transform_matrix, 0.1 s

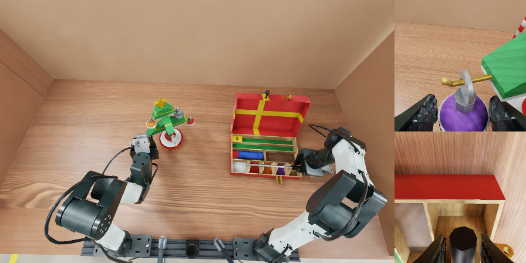R 297 -417 67, 1 23 -97, -100 4 0, 30. L 393 211 105, 95 17 -26, 17 -99 0, 39. Camera 54 -19 862, 45 2 -89, 3 -100 -1
right matrix: -0.044 -0.999 0.007 0.297 -0.973 0.045 0.225 -0.417 -0.225 0.003 -0.974 0.067; gripper: 0.030
left matrix: 0.252 0.172 0.952 0.393 0.047 -0.985 0.166 0.211 0.967 0.003 -0.256 0.105; gripper: 0.039

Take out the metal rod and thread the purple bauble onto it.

right matrix: -0.046 -0.999 0.006 0.297 -0.973 0.046 0.226 -0.417 -0.226 0.004 -0.974 0.067
left gripper: 0.034
